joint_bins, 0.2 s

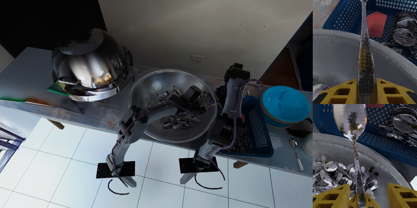R joints -25 91 94 -85 1 55, 270 -361 238, 12 -7 -99, -98 -17 -11, 37. L joints -58 120 98 -16 15 15, 275 -286 179, 19 -77 -61, -98 -20 -4, 14. Camera -185 -3 961, 54 -1 -84, -5 -100 -2

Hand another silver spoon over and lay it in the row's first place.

128 127 127 129 128 128 105 128 128 128 128 129 128 0
